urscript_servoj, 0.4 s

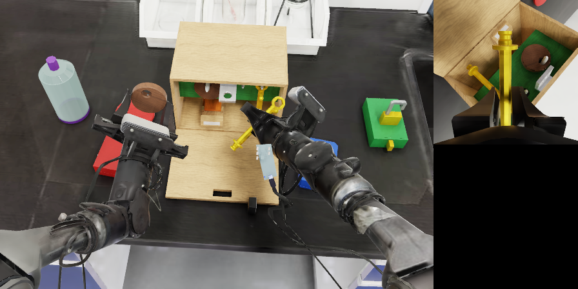R joints 23 117 -82 66 5 -9, 527 -62 150, 77 38 -52, 16 67 73, 11. L joints -29 112 -57 -33 -58 47, 504 142 224, 100 -3 5, 1 89 46, 63. Camera 17 -17 816, 56 4 -82, 7 -100 0
servoj([0.4020, 2.0405, -1.4237, 1.1524, 0.0927, -0.1510]) # right
rq_move(222) # right
servoj([-0.5129, 1.9597, -1.0031, -0.5782, -1.0149, 0.8242]) # left
rq_move(75) # left

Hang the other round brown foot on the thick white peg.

servoj([0.4742, 2.1049, -1.4405, 1.0011, -0.1753, -0.2466]) # right
rq_move(255) # right
servoj([-0.4828, 2.0140, -1.1104, -0.6931, -1.0223, 0.9236]) # left
rq_move(194) # left
